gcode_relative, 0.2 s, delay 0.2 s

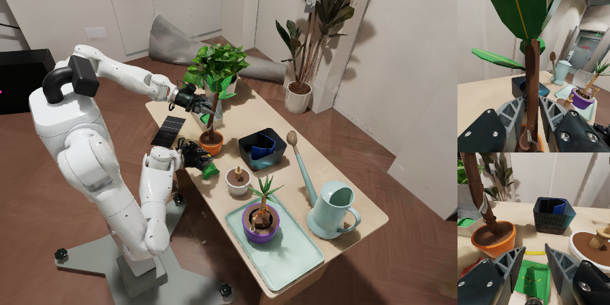R 407 -28 103, 87 16 -46, 19 -98 0, 33. L 490 105 223, 67 -69 -26, -64 -72 26, 20. Camera 83 -829 1082, 31 59 -74, 89 -46 0

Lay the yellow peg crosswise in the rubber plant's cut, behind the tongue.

T1 G91 G1 X8.0 Y23.9 Z6.8 A1.5 B-6.9 C-0.3 S21.7
T2 G91 G1 X0.0 Y0.0 Z0.0 A0.0 B0.0 C0.0 S5.5
